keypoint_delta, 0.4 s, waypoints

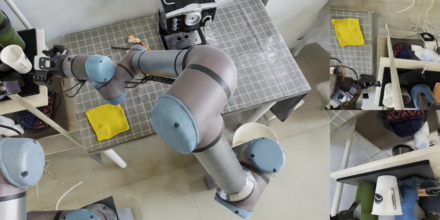R -448 767 466, -87 40 30, -32 0 -95, 88. L -431 585 265, -17 88 45, -94 -1 -33, 88. Camera 1743, 0 93 36, 100 0 0

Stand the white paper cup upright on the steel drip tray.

R421526526500500499501500499
